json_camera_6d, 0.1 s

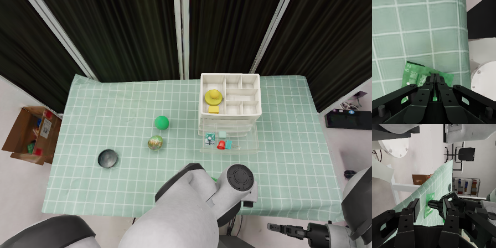R 301 356 700, -93 -4 37, -32 -42 -85, 38. L 142 279 794, 2 45 89, -15 88 -44, 1. Camera 869, -1 -38 -92
{"right": {"position": [0.301, 0.356, 0.700], "rotation": [-0.183, 0.909, -0.375, -0.319, -0.416, -0.852], "gripper": 0.038}, "left": {"position": [0.142, 0.279, 0.794], "rotation": [0.989, 0.124, -0.086, -0.149, 0.884, -0.442], "gripper": 0.001}}

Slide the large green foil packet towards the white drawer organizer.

{"right": {"position": [0.301, 0.356, 0.700], "rotation": [-0.183, 0.909, -0.374, -0.320, -0.415, -0.852], "gripper": 0.038}, "left": {"position": [0.137, 0.273, 0.781], "rotation": [0.989, 0.125, -0.082, -0.149, 0.884, -0.442], "gripper": 0.000}}
